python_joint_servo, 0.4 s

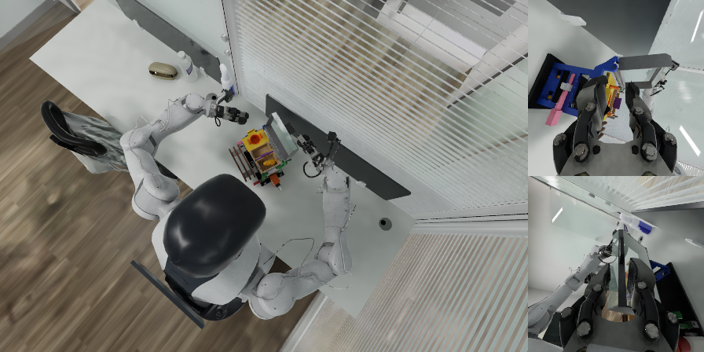R joints -23 -60 22 -67 40 -18 38, 553 27 306, 27 96 -6, 40 -17 -90, 25. L joints 56 -30 -51 -72 -55 -7 -52, 504 309 212, 54 -78 -31, 19 -24 95, 24. Camera 139 -96 1312, 17 13 -98, 63 -77 1
right.servo_j([-0.400, -1.046, 0.387, -1.174, 0.700, -0.311, 0.667])
right.gripper.move(0.025)
left.servo_j([0.974, -0.521, -0.882, -1.252, -0.954, -0.119, -0.912])
left.gripper.move(0.024)

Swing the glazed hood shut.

right.servo_j([-0.435, -1.042, 0.400, -1.181, 0.722, -0.311, 0.634])
right.gripper.move(0.024)
